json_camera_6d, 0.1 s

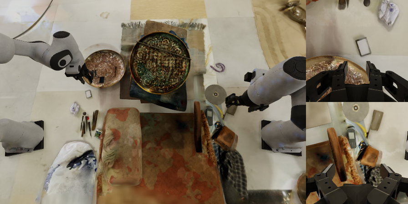R 368 24 726, 0 33 94, 97 21 -8, 85. L -406 -127 1035, 1 54 84, -100 3 0, 36. Camera 1017, -1 -34 -94
{"right": {"position": [0.368, 0.024, 0.726], "rotation": [0.228, -0.919, 0.321, 0.974, 0.214, -0.080], "gripper": 0.085}, "left": {"position": [-0.406, -0.127, 1.035], "rotation": [0.029, 0.841, -0.540, -0.999, 0.032, -0.004], "gripper": 0.036}}

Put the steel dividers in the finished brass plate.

{"right": {"position": [0.368, 0.024, 0.726], "rotation": [0.228, -0.919, 0.321, 0.974, 0.214, -0.080], "gripper": 0.085}, "left": {"position": [-0.417, -0.064, 1.013], "rotation": [0.056, 0.879, -0.473, -0.998, 0.059, -0.008], "gripper": 0.036}}
